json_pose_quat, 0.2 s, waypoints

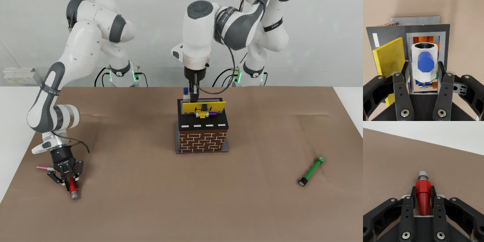R 745 -474 22, 79 36 -50, 42 -91 0, 28. L 473 9 261, -3 -1 -100, -100 -2 3, 50. Camera 1058 -40 876, -60 1 -80, 0 100 1
{"right": {"position": [0.745, -0.474, 0.022], "rotation": [0.106, -0.847, -0.184, -0.487], "gripper": 0.028}, "left": {"position": [0.473, 0.009, 0.261], "rotation": [0.012, 0.713, -0.701, -0.008], "gripper": 0.050}}

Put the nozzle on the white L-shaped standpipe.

{"right": {"position": [0.746, -0.473, 0.034], "rotation": [0.108, -0.845, -0.185, -0.490], "gripper": 0.000}, "left": {"position": [0.473, 0.008, 0.275], "rotation": [0.011, 0.712, -0.702, -0.006], "gripper": 0.051}}
